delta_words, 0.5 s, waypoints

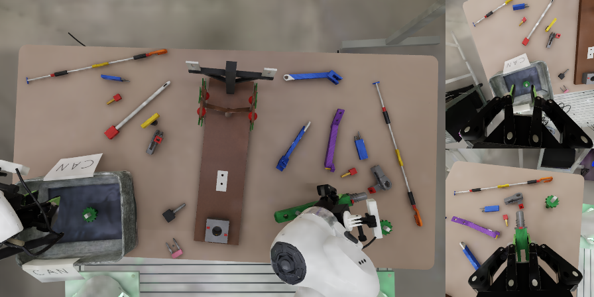R 281 784 -122, 55 82 16, 26 1 -96, 27. L -379 611 -92, 4 99 17, 97 0 -26, 42. Camera 852, -2 100 2, 100 2 0

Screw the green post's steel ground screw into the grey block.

R left 94 up 41 near 37 tipnear 9 tipleft 30 close 27 L right 89 up 34 near 44 tipnear 3 ccw 33 tipright 2 open 1
